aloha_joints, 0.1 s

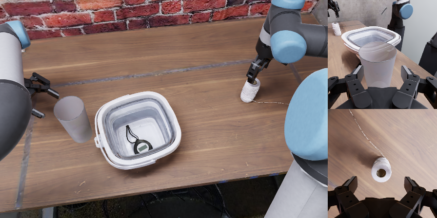R joints -198 -73 101 -118 -90 122, 586 -300 147, 0 0 -100, -64 77 0, 85. L joints -164 -43 60 -46 -130 160, 552 382 163, -48 -80 -37, -86 51 1, 68. Camera 22 110 875, 54 -9 -84, -16 -99 0
[-2.864, -0.747, 1.052, -0.808, -2.261, 2.795, 0.80, -3.456, -1.268, 1.756, -2.058, -1.570, 2.132, 1.00]

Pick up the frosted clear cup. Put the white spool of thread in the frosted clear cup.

[-2.813, -0.609, 1.062, -0.745, -2.394, 2.925, 0.80, -3.456, -1.268, 1.756, -2.058, -1.570, 2.133, 1.00]
